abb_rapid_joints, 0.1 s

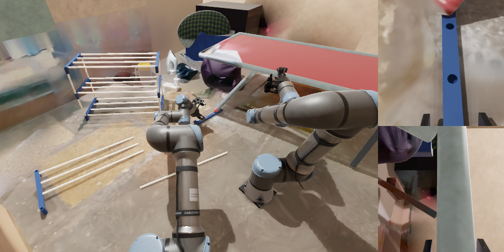R joints -122 -76 -142 39 78 -90, 301 -712 439, 73 -69 0, 0 0 100, 44. L joints -124 -154 -49 -41 62 43, 634 -433 36, 6 -61 -79, -99 -10 0, 48. Camera -271 322 926, 63 -45 -63, -58 -81 -1
T_ROB_R: MoveAbsJ [-121.7,-76.5,-142.0,38.5,78.2,-90.4], vmax, fine, tool0;
T_ROB_R: g_MoveTo 44.3;
T_ROB_L: MoveAbsJ [-124.0,-153.8,-48.9,-41.2,61.8,43.2], vmax, fine, tool0;
T_ROB_L: g_MoveTo 47.8;

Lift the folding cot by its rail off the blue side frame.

T_ROB_R: MoveAbsJ [-121.7,-77.0,-141.8,38.9,78.2,-90.4], vmax, fine, tool0;
T_ROB_R: g_MoveTo 35.3;
T_ROB_L: MoveAbsJ [-124.1,-154.9,-48.4,-40.4,61.9,43.1], vmax, fine, tool0;
T_ROB_L: g_MoveTo 47.2;
